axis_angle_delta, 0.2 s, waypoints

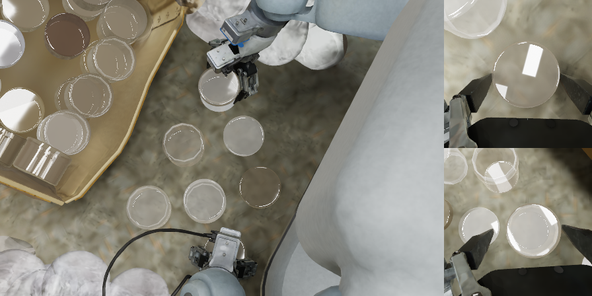R 314 -134 82, 19 39 -90, 90 -44 0, 101. L 130 177 6, 7 -25 -97, -96 -26 0, 94. Camera 130 189 1067, 11 -20 -97, -87 -49 0

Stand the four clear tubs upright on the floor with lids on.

right position: -4.2 3.4 0.0; rotation: 0.33 -0.04 0.94 10.8; gripper: 10.1
left position: -0.2 -0.1 0.8; rotation: -0.19 0.66 0.72 0.3; gripper: 7.2
